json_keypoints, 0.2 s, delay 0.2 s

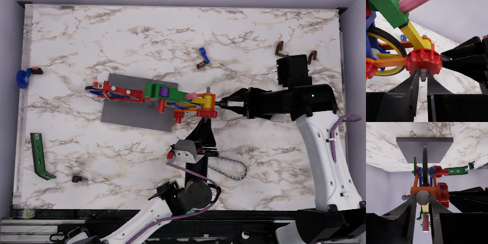R 407 -133 170, 5 59 -81, -100 9 1, 19. L 356 -66 181, 100 -7 0, -6 -86 51, 8. Camera 301 0 853, 8 -1 -100, 0 -100 1
{"right": {"points": [401.8, -203.1, 267.4, 426.7, -134.3, 170.3, 387.9, -130.9, 170.6]}, "left": {"points": [235.9, -58.1, 180.5, 354.8, -78.1, 187.8, 356.5, -54.1, 173.6]}}

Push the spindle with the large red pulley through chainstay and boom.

{"right": {"points": [401.9, -203.3, 267.3, 417.3, -133.6, 170.3, 397.3, -131.9, 170.5]}, "left": {"points": [236.1, -58.6, 181.0, 354.6, -84.9, 191.8, 357.1, -48.3, 170.5]}}
